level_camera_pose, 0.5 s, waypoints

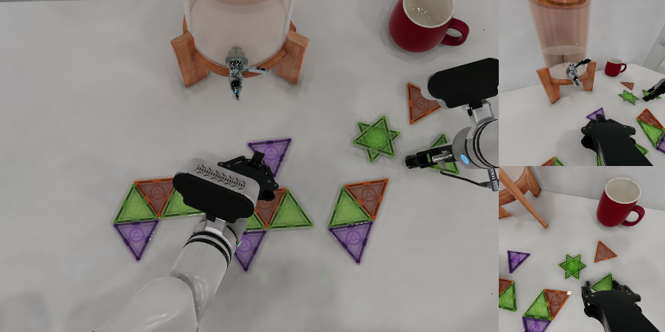R 284 914 264, -7 97 21, 96 0 28, 62. L 12 875 245, 30 62 73, 93 0 -37, 0. Camera 928, 0 97 26, 100 0 0
R571728316493597521596500528062 L503719311530562573593500463000

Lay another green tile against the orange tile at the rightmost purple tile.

R571728315494598521596500528061 L503719311529562573593500463000
